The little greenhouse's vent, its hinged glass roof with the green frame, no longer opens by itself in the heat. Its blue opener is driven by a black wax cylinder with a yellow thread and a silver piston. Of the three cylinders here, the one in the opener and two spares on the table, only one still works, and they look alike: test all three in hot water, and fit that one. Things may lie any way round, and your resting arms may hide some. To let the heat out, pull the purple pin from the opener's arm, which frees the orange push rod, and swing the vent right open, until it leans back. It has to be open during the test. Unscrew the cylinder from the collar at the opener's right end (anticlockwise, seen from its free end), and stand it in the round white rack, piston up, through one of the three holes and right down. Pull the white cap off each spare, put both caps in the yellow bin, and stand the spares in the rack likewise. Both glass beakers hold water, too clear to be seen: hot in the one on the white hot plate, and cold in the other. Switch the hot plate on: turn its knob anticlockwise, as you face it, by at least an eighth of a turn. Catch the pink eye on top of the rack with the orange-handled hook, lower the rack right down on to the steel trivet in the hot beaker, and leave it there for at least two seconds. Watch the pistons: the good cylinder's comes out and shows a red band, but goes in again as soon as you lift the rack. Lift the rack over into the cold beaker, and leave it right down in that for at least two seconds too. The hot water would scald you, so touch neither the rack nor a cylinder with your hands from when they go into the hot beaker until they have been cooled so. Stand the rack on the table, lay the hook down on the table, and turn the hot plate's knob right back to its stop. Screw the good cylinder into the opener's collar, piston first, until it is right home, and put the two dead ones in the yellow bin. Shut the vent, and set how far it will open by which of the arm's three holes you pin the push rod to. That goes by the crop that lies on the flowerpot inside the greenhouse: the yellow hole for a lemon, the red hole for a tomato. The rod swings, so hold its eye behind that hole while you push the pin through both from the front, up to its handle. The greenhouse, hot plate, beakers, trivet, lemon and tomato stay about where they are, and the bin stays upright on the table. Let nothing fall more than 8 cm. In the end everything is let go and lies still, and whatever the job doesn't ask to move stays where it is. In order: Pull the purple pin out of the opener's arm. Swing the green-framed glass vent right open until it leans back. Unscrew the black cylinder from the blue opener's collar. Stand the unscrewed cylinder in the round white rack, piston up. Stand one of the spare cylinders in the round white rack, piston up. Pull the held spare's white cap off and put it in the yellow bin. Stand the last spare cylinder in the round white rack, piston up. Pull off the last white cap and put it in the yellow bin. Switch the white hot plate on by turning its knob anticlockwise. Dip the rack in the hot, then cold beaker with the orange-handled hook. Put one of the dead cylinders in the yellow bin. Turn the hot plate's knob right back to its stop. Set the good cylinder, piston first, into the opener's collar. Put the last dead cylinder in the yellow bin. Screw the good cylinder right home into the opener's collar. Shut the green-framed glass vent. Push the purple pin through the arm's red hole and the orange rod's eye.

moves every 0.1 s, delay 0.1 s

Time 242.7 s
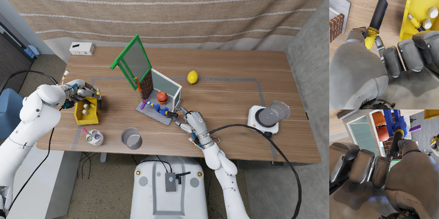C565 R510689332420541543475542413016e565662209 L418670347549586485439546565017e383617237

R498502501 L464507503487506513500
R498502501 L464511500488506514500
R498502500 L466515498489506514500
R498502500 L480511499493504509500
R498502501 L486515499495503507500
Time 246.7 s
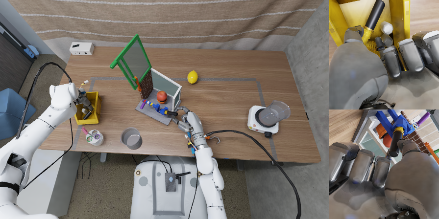C565 R510688333421542544450495414016e549658191 L393703347503589455433536566031e389617254

R497504496493502503500 L500503496
R497504496493502503500e502498494 L500503497e500500499
R497504496496500501500e509500497 Le500500500
R497504496493502502500
R497503496493502502500e502499495 L500498501e500499500
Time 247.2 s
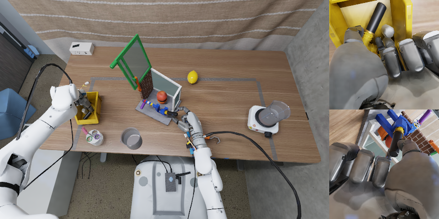C565 R510688333421542544446486417016e551658189 L393704346503588453433537565031e389617254

R496503496490504505500
R496503496493502503500e502499497 Le500500500
R497503496497500502500e509501499 Le500500500
R496503496493502503500
R496503496493502503500e501500499 Le500500500
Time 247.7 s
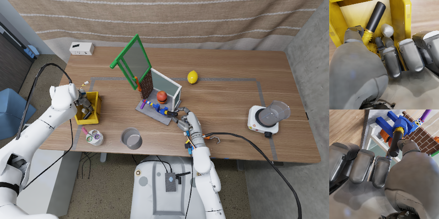C565 R510688333421542544443474422016e551657188 L393704346503589454433536565031e389616254

R496502496490504505500 L500490500
R496502496493502503500e501500500 L500490500e498496499
R495502497490503505500 L499483502
R495502497493501503500e501501502 L499488501e497495499
R495501497493502504500 L499482502
